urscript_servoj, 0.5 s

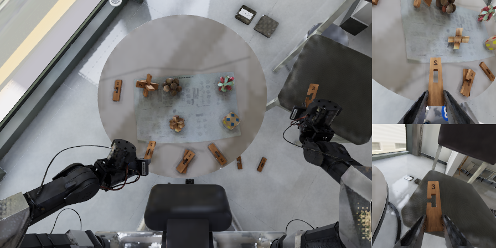R joints -4 89 -60 -16 -22 -1, 465 -423 528, 64 -44 -63, -32 -90 30, 25. L joints -41 80 -54 22 10 -31, 269 156 513, 18 -32 -93, -6 -95 31, 24. Camera 302 0 1161, 15 2 -99, 0 -100 -2
servoj([-0.0753, 1.5460, -1.0415, -0.2765, -0.3866, -0.0207]) # right
rq_move(188) # right
servoj([-0.7231, 1.3888, -0.9441, 0.3790, 0.1777, -0.5344]) # left
rq_move(189) # left

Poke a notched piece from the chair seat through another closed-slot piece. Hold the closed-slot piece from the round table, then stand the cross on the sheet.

servoj([0.1374, 1.4160, -0.6831, -0.7336, -0.4827, -0.3996]) # right
rq_move(255) # right
servoj([-0.6679, 1.5213, -1.3138, 0.7128, -0.0272, -0.8374]) # left
rq_move(255) # left
